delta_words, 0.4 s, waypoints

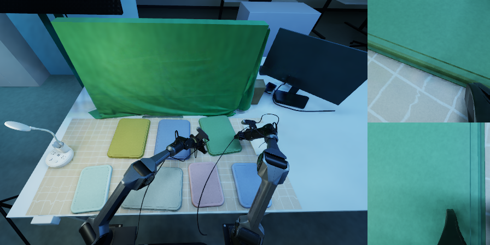R 375 833 557, -36 85 39, 93 32 16, 51. L 145 837 507, 61 69 40, 56 -1 -83, 0. Camera 870, 2 78 63, 100 -2 0

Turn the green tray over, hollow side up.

R left 2 down 16 near 2 tipnear 1 open 1 L left 6 down 24 near 2 tipnear 1 tipleft 1
